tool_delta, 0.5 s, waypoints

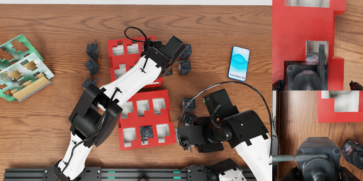R 195 747 89, -26 97 -1, -12 -2 99, 42. L 74 811 368, 0 92 39, 99 -4 10, 62. Camera 903, 0 95 32, 100 0 0

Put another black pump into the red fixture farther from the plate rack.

R566527468497503503458 L511493476502501500501
